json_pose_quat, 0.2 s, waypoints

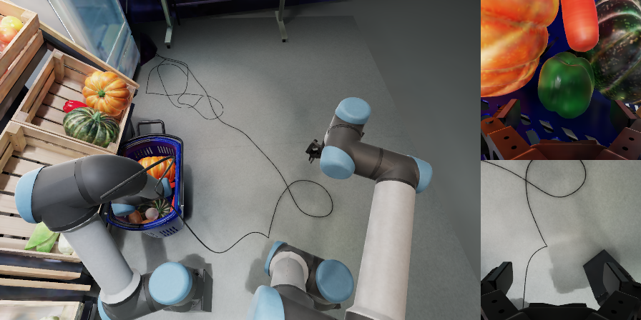R 333 -249 629, 3 -2 -100, -66 -75 -1, 85. L 435 548 269, 21 13 -97, -93 -28 -24, 85. Camera -96 24 1362, 54 1 -84, -1 -100 -2
{"right": {"position": [0.333, -0.249, 0.629], "rotation": [0.002, 0.935, -0.354, 0.019], "gripper": 0.085}, "left": {"position": [0.435, 0.548, 0.269], "rotation": [0.115, -0.797, 0.591, -0.049], "gripper": 0.085}}

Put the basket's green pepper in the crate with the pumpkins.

{"left": {"position": [0.433, 0.548, 0.267], "rotation": [0.114, -0.798, 0.590, -0.047]}}
